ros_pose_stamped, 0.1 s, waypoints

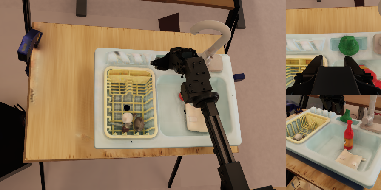R 392 28 147, 39 -1 -92, -7 -100 -2, 37. Camera 136 258 780, 26 -24 -93, -9 -97 22
pose: {position: {x: 0.3923, y: 0.0281, z: 0.1466}, orientation: {x: -0.980, y: 0.036, z: -0.198, w: 0.004}}
gripper: {position: 0.0372}

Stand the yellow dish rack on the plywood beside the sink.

pose: {position: {x: 0.3757, y: 0.0676, z: 0.1403}, orientation: {x: -0.993, y: 0.028, z: -0.115, w: 0.004}}
gripper: {position: 0.0376}
